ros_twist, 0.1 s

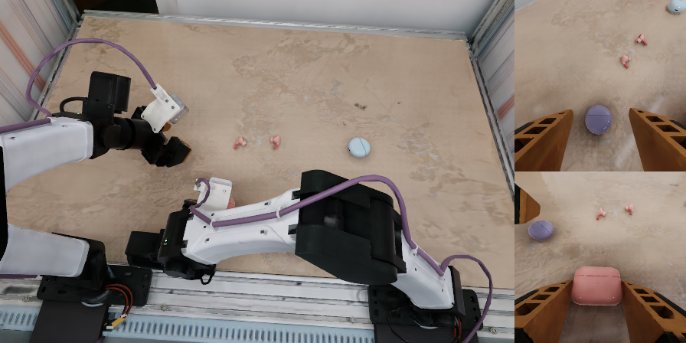R 158 93 36, 77 -10 -63, -15 -99 -3, 60. L 300 199 71, 47 -48 -74, -71 -70 0, 66. Camera -125 8 716, 48 1 -87, 6 -100 2

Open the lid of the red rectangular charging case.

right_twist: {linear: {x: 0.079, y: -0.060, z: 0.174}, angular: {x: 0.36, y: -0.16, z: 0.53}}
right_gripper: {position: 0.056}
left_twist: {linear: {x: 0.036, y: -0.123, z: 0.150}, angular: {x: -0.26, y: 0.28, z: 0.05}}
left_gripper: {position: 0.061}
